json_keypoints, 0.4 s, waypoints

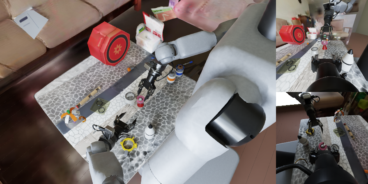R 360 -7 133, 9 51 -86, 98 -19 -1, 49. L 350 99 92, 13 -92 -37, -99 -14 0, 70. Camera 28 449 992, 36 -46 -82, -79 -62 0
{"right": {"points": [349.5, -68.0, 236.0, 326.1, -0.7, 133.5, 394.2, -13.8, 132.7]}, "left": {"points": [334.3, 209.6, 136.5, 305.1, 93.0, 91.9, 394.6, 105.5, 92.0]}}

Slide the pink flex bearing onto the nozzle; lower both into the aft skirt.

{"right": {"points": [437.0, -78.9, 224.7, 444.3, -17.3, 121.1, 470.1, -26.5, 121.0]}}
